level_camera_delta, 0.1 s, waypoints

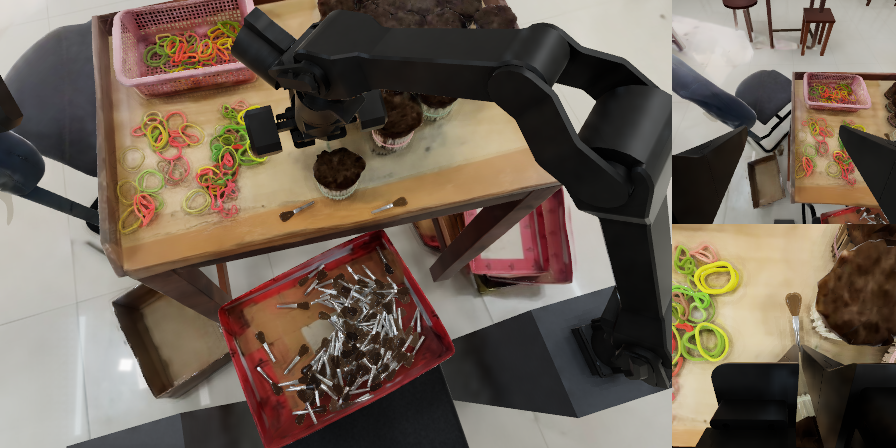R -33 549 354, -10 95 30, 96 1 28, 2. L -341 288 221, -21 65 73, 96 0 28, 85. Camera 577, 0 94 35, 100 0 0

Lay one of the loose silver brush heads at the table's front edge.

R496492499501501500498 L500500500
